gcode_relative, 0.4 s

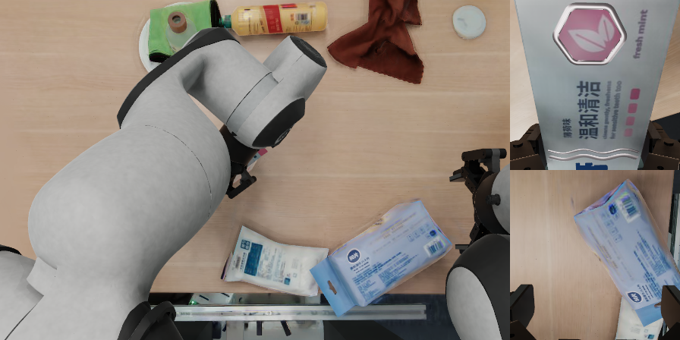R 332 -249 312, 1 1 -100, -100 -1 -1, 85. L 405 129 96, -48 53 -70, -73 -68 -2, 54. Camera 281 22 902, 18 2 -98, 0 -100 -2

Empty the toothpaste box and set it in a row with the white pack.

T2 G91 G1 X4.6 Y-5.2 Z8.0 A4.2 B4.0 C0.1 S15.0
